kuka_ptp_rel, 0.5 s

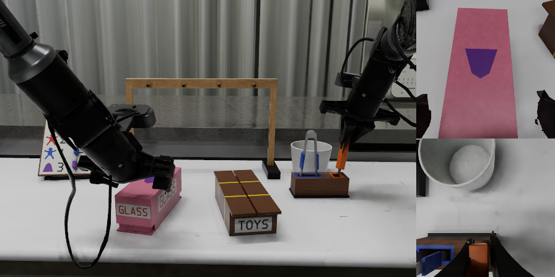R joints -8 126 -108 17 55 -16, 532 -323 118, 42 18 -89, 6 -98 -17, 12. L joints -43 101 -44 -74 -22 49, 348 76 83, 73 -16 -67, -20 -98 2, 88. Camera -271 -71 323, 97 5 -25, 5 -100 0

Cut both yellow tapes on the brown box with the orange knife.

R: PTP_REL {A1 0.06, A2 -0.03, A3 0.61, A4 -0.07, A5 -0.59, A6 -0.24}
R: GRIP(0.0)
L: PTP_REL {A1 -0.39, A2 0.19, A3 -0.59, A4 -2.04, A5 0.12, A6 1.96}
L: GRIP(88.0)
